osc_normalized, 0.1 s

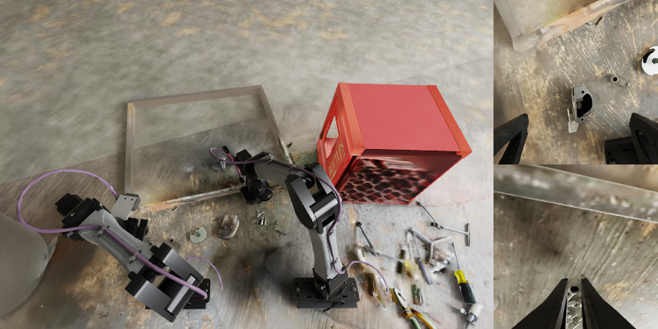R 307 -22 26, -3 -2 -100, 41 -91 1, 11. L 151 363 165, 33 -7 -94, -17 -98 1, 89. Camera -135 32 929, 56 -2 -83, -1 -100 2

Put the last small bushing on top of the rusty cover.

[-0.086, 0.127, 0.031, 0.002, -0.004, 0.004, 1.00, 0.000, 0.000, 0.000, 0.000, 0.000, 0.000, -1.00]
